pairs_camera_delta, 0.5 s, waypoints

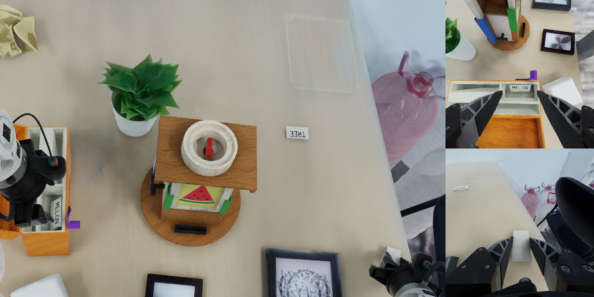R 370 245 1265, 4 -32 95, 95 30 6, 31. L -309 91 1029, 16 43 89, 10 89 -45, 66. Camera 1170, 19 -46 -87

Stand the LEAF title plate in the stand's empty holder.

R: position x=+4 y=-6 z=-9 rotation rx=+0.6 ry=+0.7 rz=-0.5 grip=-31 | L: position x=+0 y=+0 z=+0 grip=+1
